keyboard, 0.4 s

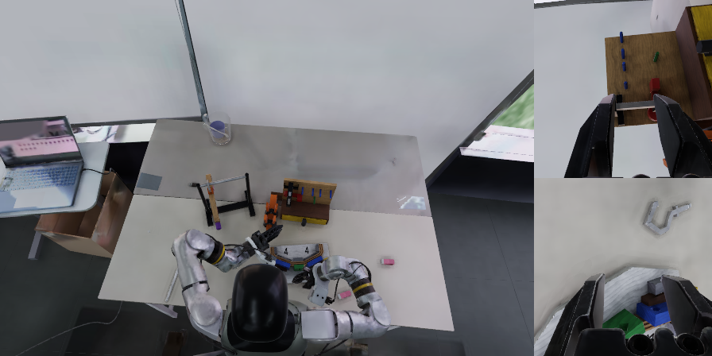R 107 1072 235, -57 81 -9, -81 -54 23, 40. L 40 984 386, 82 3 57, -7 100 5, 26. Camera 1136, 0 86 51, 100 0 0

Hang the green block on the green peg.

R> d1 f6 w8 i12 q4 l11 x1
